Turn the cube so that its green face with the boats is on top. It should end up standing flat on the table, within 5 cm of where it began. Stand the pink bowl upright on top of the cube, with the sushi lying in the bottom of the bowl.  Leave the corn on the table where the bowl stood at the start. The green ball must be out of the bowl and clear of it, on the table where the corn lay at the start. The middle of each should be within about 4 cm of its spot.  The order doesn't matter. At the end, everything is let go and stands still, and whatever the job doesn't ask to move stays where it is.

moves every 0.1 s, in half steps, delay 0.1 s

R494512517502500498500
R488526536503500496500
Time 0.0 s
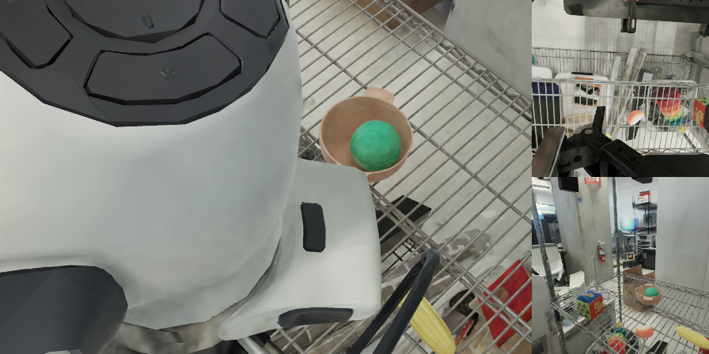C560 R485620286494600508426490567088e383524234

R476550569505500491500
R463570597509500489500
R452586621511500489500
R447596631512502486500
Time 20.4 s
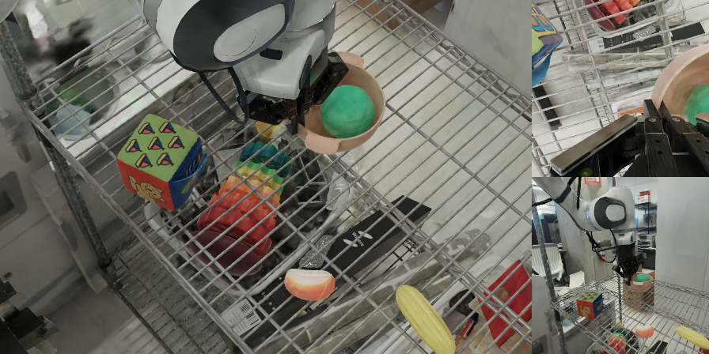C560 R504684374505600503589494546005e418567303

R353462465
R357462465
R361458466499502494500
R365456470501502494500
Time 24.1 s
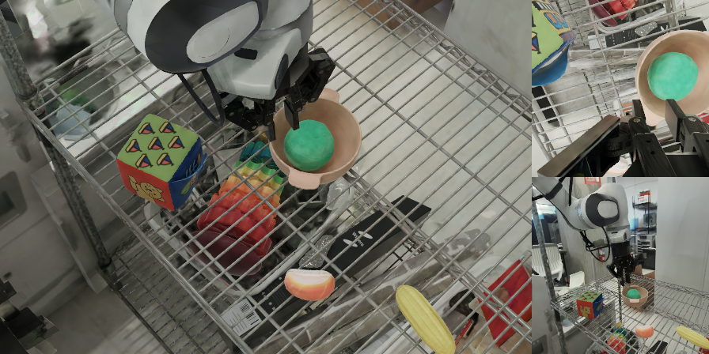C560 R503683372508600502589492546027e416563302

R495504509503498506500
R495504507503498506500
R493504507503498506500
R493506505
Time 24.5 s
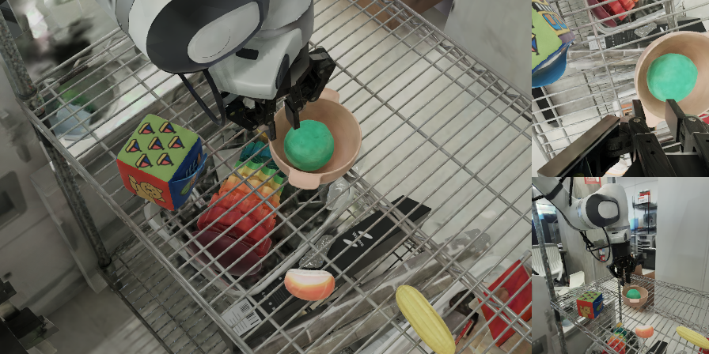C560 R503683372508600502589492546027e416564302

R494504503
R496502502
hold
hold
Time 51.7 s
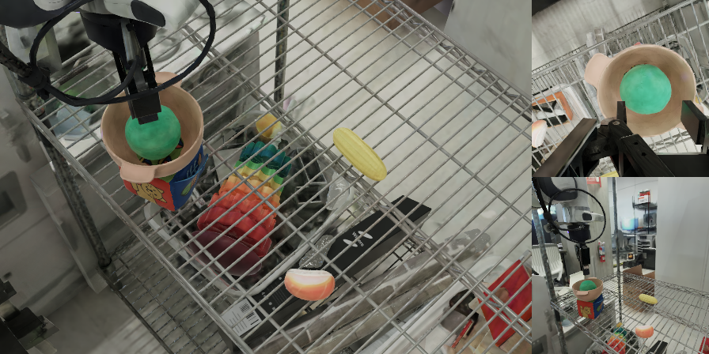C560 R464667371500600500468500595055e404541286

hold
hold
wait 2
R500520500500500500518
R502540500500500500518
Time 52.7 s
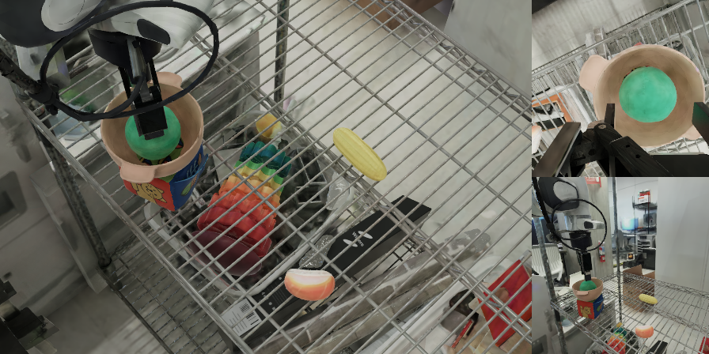C560 R464674371500600499468501595073e406544290

R502538502
R502528504
R502518504
R502516504
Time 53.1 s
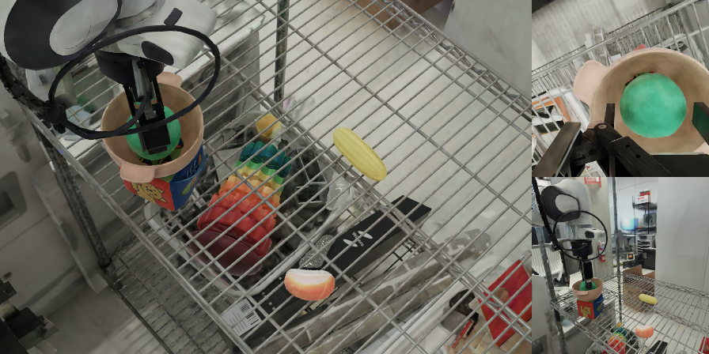C560 R465681371500600499468501595073e407547293

R500516502
R500516502
R500516502
R500516502
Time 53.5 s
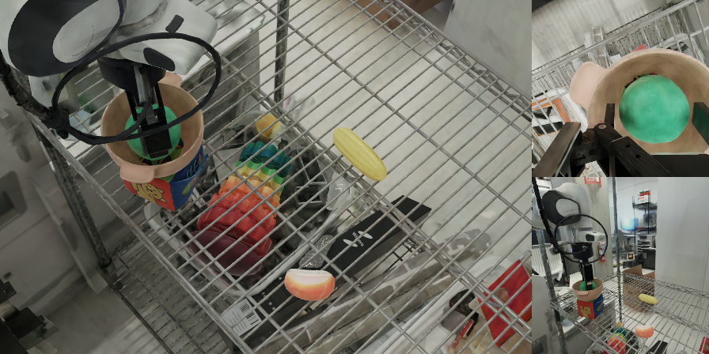C560 R465683371500600499468501595073e407548294

R502512502
R502508502
hold
hold
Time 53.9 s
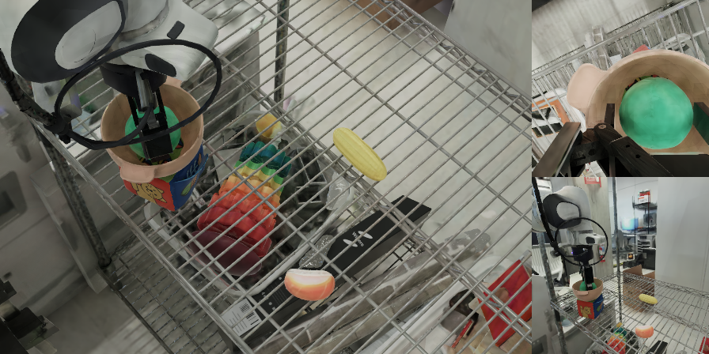C560 R465685371500600499468501595073e408549294

hold
hold
hold
R498498500500500500460
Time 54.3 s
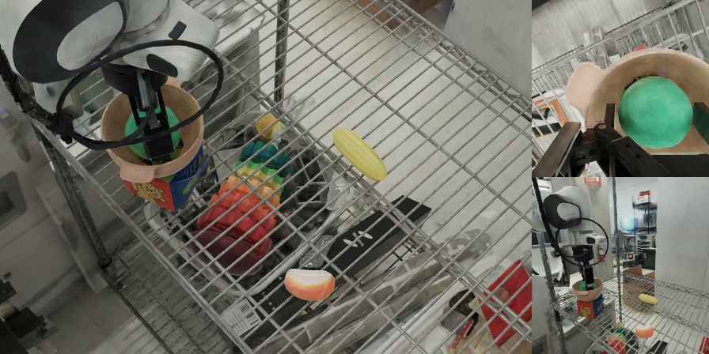C560 R465685371500600500468500595073e408549294

R498498500500500500460
R498498500500500500460
R498498498500500500460
R498474498500500500460
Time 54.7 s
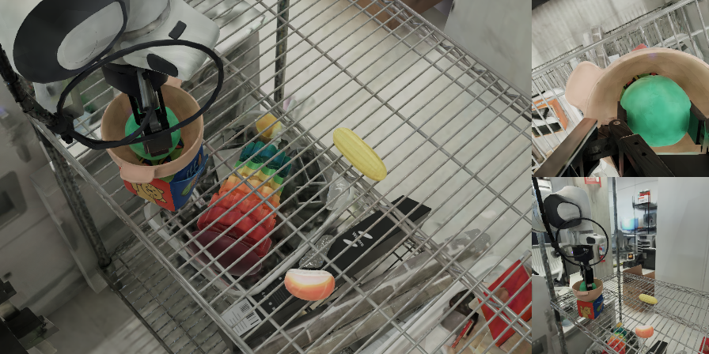C560 R465685371500600500468500595054e408549294

R498450498500500500460
R502410496500500500460
R505374487
R539376459496504500490
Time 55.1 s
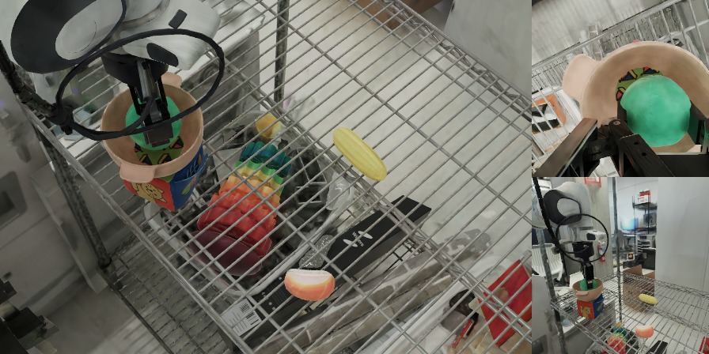C560 R466678374500600502468498595054e408547292

R574392431494508501490
R609448404492512499490
R632498390492514499490
R640534387492516499490
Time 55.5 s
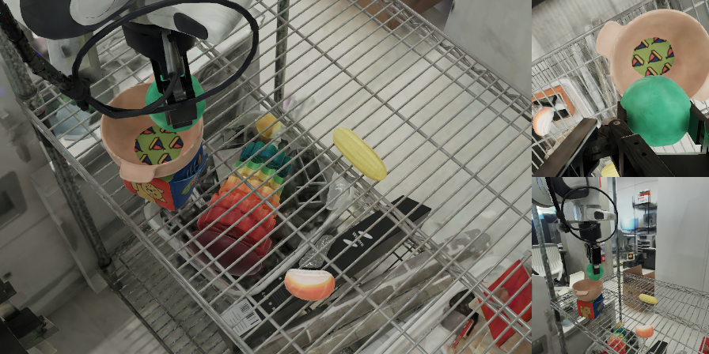C560 R476666367500600503473497596054e409543286

R638552393492516501490
R640558405494518501490
R643558416498518500490
R646556422498518500490
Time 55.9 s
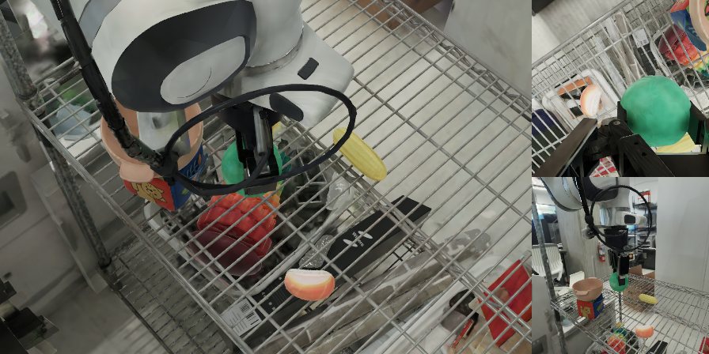C560 R500673348499600500483500599054e419547285

R650556422498518498490
R652556421498518498490
R650556422498518500490
R646560424498518500490
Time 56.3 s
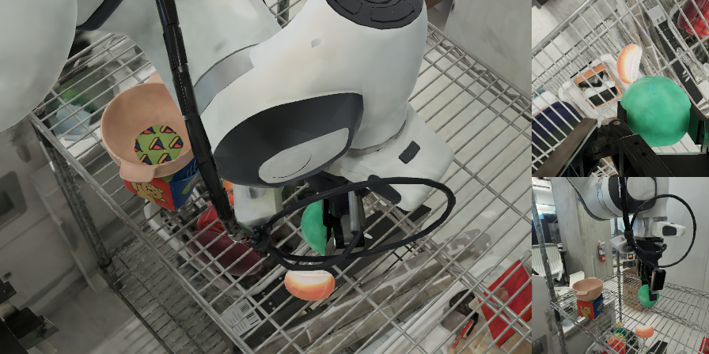C560 R519680336500600501491499600054e428554285

R642562425496518502490
R616572442496514502490
R592580459496510502490
R556578481496504502490
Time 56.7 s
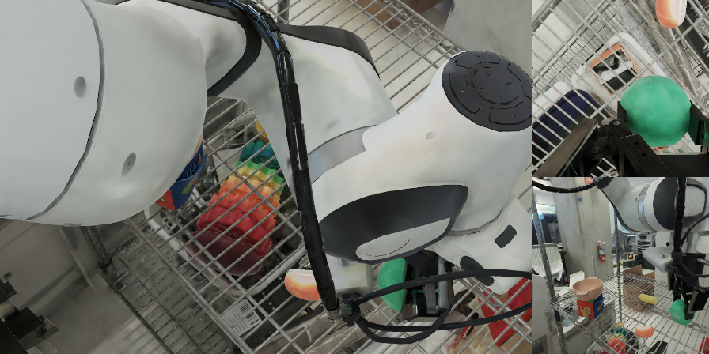C560 R538689323501600501501499600054e440566283

R532574496
R515558508
R509542511
R507528509
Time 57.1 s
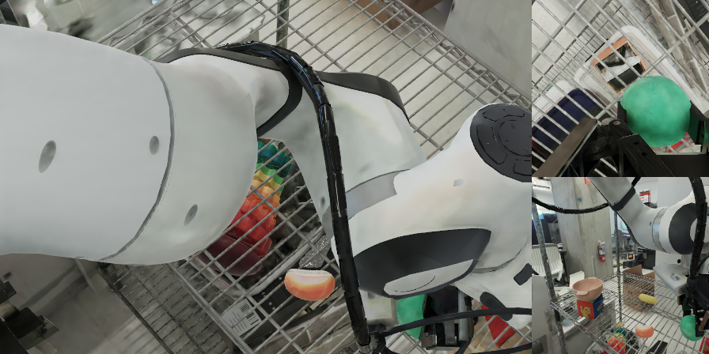C560 R543700321500600500502500600054e445576284

R507520505
R506512503
R506506501
R504502502
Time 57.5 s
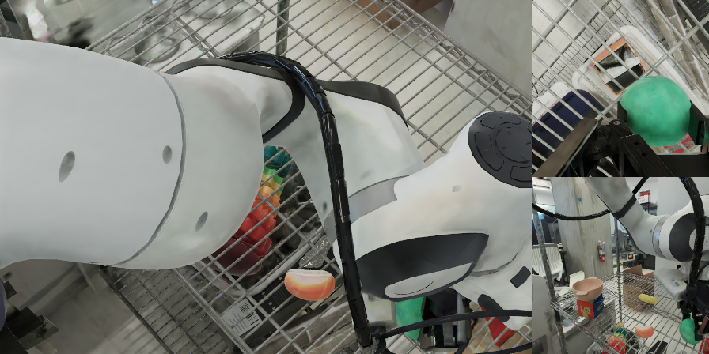C560 R544703322500600500502500600054e446579284

hold
hold
hold
hold
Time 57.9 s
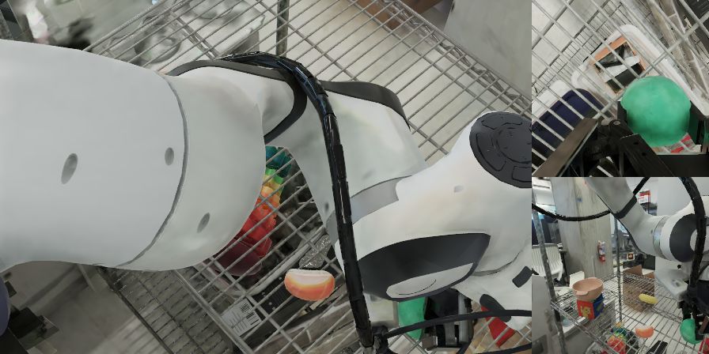C560 R544703322500600500502500600054e446580284

hold
hold
hold
hold
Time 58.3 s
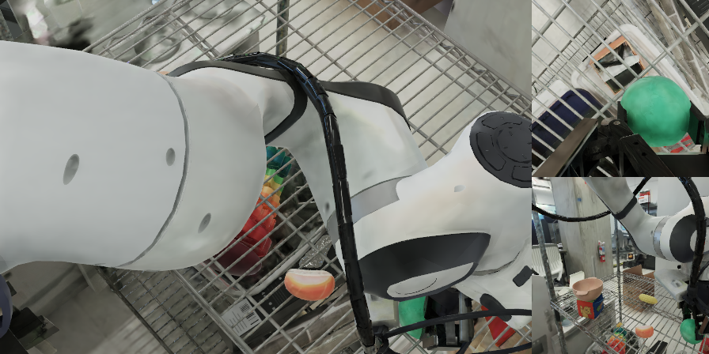C560 R544704322500600500502500600054e446580285

hold
hold
R500498498500500500525
R500498500500500500525
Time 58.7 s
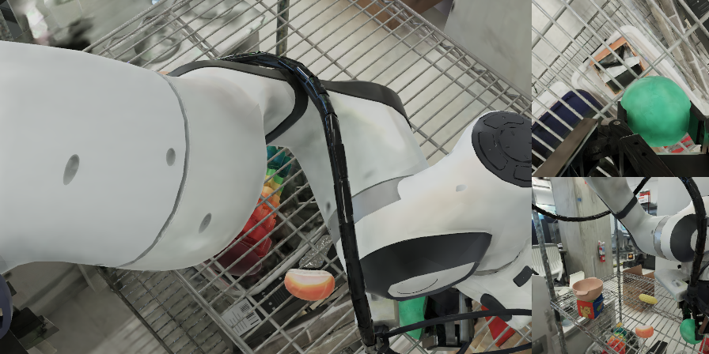C560 R544704322500600500502500600054e446580284

R500498500500500500525
R500498500500500500517
R498474500500500500508
R496450500
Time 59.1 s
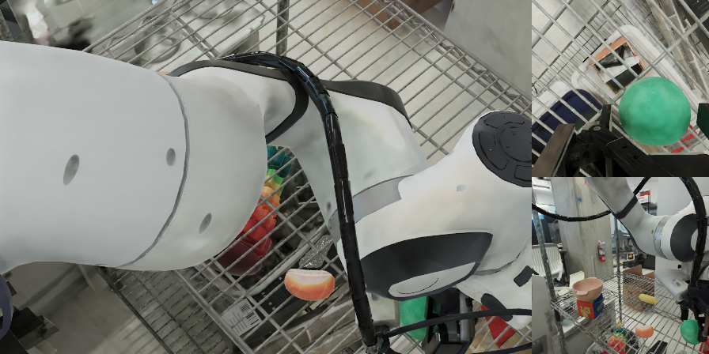C560 R544703322500600500502500600079e446579284

R469418508
R441392513
R390406525
R345430531
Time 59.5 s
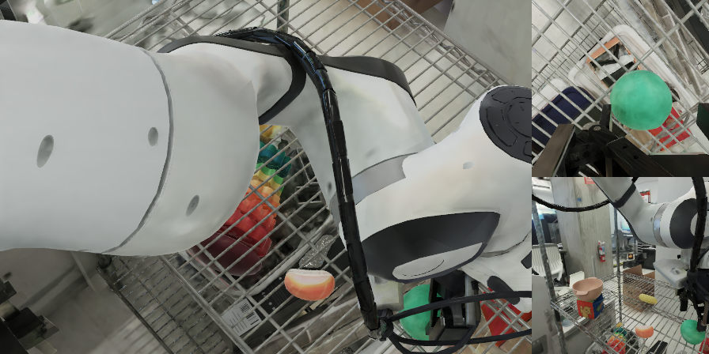C560 R543695325500600502501498600079e444575284

R332460526
R339478519494502497500
R371488503493502495500
R398490492495502495500
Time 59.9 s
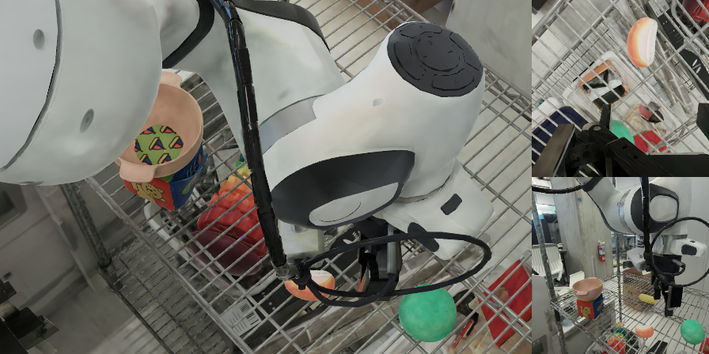C560 R523689334497600502500498600079e434562287

R431498482495502495500
R455504479495502493500
R473506479497504492500
R484508482497504492500
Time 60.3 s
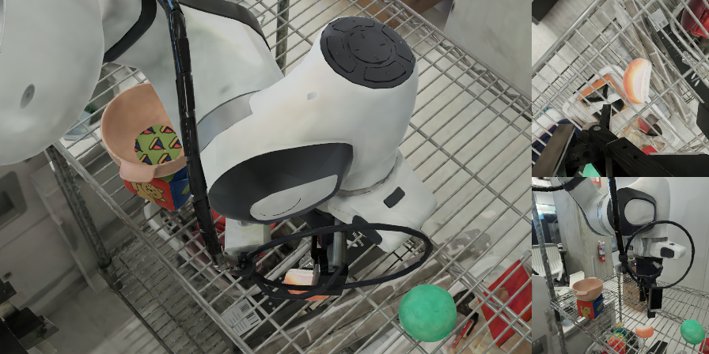C560 R513691335497600501499499600079e429557287

R488502485497502492500
R491498489497502494500
R493494493497502494500
R493494493497502494500
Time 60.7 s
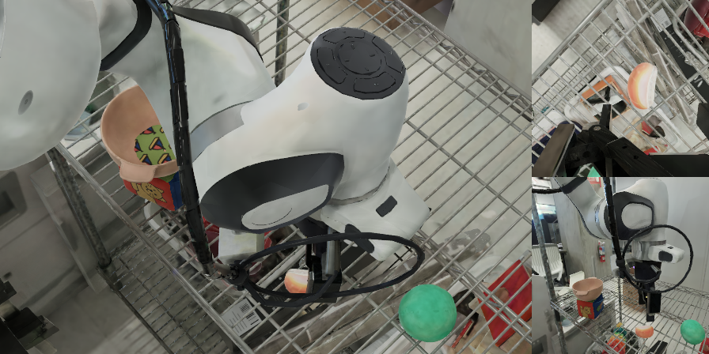C560 R512692334497600500500500600079e429557288

R493494493497502494500
R493494493497502494500
R493492493497502494500
R493492493
R495492493
R499494494
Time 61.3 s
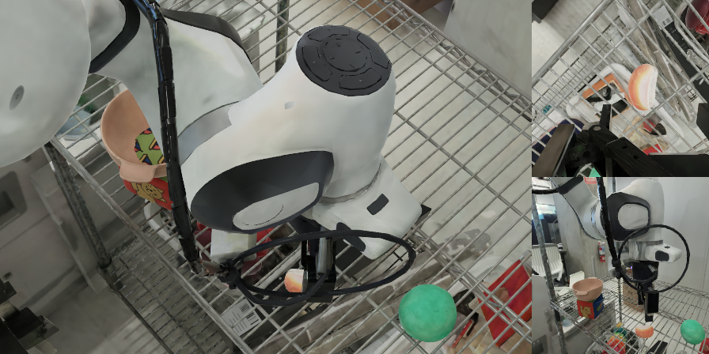C560 R511692333499600500500500600079e428556288

R502496496
hold
hold
hold
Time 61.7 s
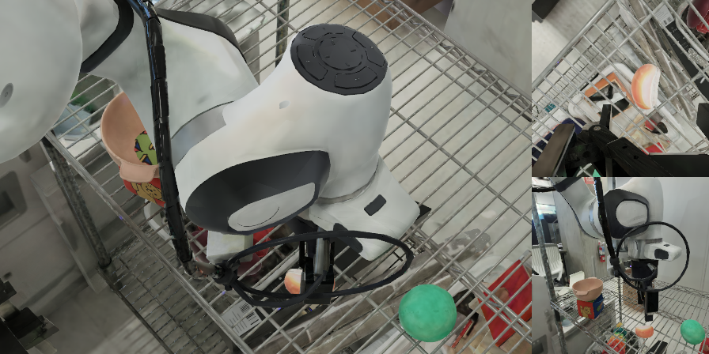C560 R511691333500600499501501600079e427555287

R502504502
R502504502
R502504502
R502504502
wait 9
R504500503
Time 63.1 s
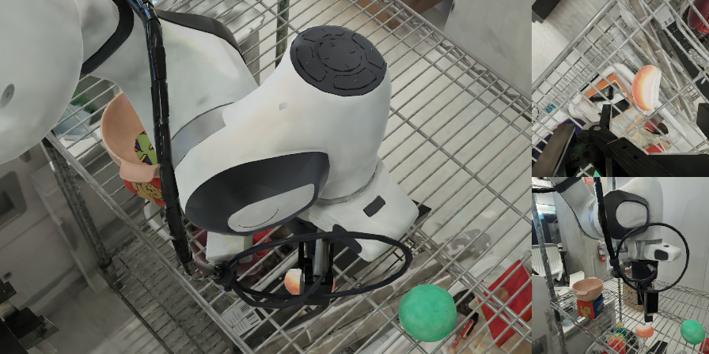C560 R511692332500600499501501600079e427556287

R502500502
R502500502
hold
hold
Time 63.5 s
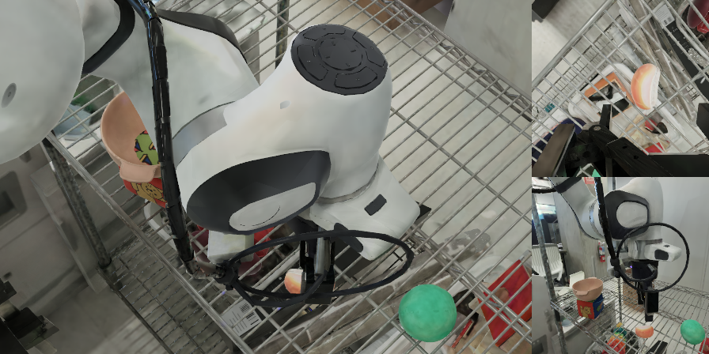C560 R511692333500600499501501600079e427556287

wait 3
R500520498500496500475
R500540498500492500475
R500558500500492500479
R500564502502492500489
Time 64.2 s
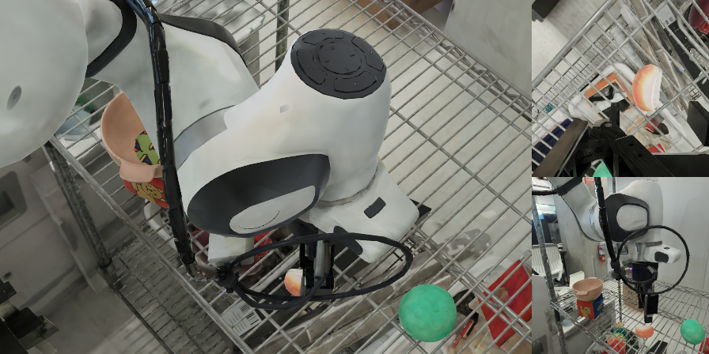C560 R511694332500600498500502600060e428557288

R502560504502494500500
R505550505504496502500
R505538507506496501500
R505530507506498501500
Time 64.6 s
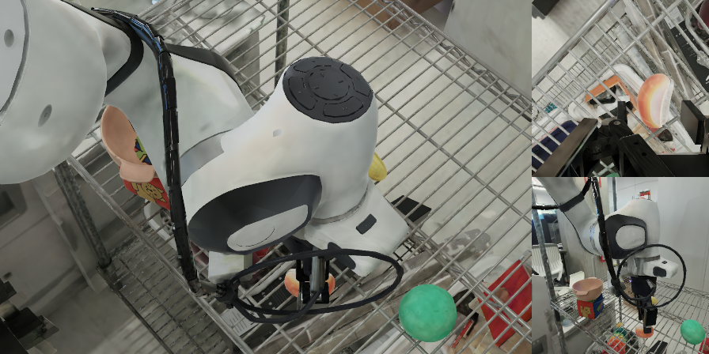C560 R511703332501600497498503600054e430562291

R503520508506498503500
R501518508506498503500
R501516510506498503500
R501516510506498503500
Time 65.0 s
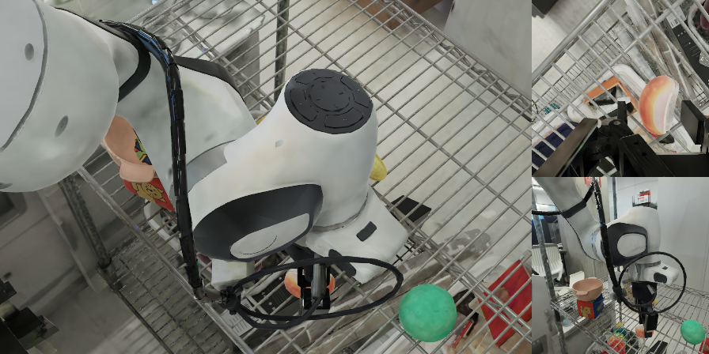C560 R511706332501600496498504600054e431565292

R501518510508498501500
R501518508508498501500
R499514508508498503500
R499510506506498503500
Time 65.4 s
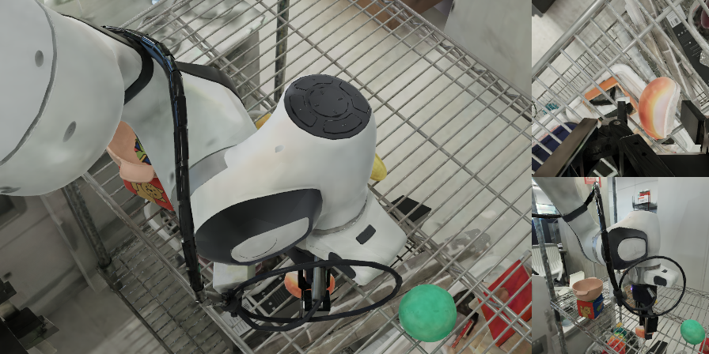C560 R512708332501600497498504600054e432566292

R499504508506498503500
R499502508506498503500
R499500508506498503500
R499502508506498503500
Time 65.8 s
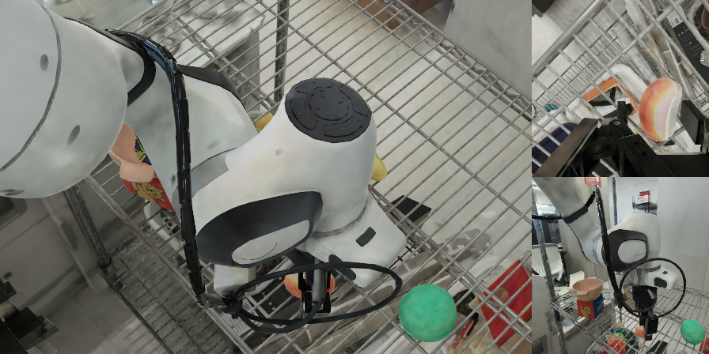C560 R512709332501600497498503600054e433566292

R499502506506498503500
hold
hold
hold
